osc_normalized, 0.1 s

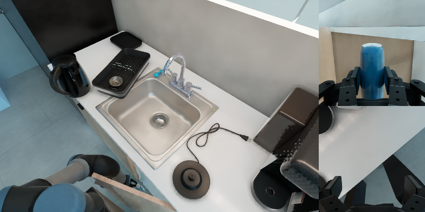R 327 -253 304, -1 -1 -100, -66 -75 1, 85. L 243 334 -689, 57 -82 0, 82 57 0, 31. Camera 150 -7 746, 43 45 -79, 71 -70 -1

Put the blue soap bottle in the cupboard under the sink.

[0.000, 0.000, 0.000, 0.000, 0.000, 0.000, -1.00, 0.028, -0.034, -0.002, -0.002, -0.007, 0.013, 0.99]
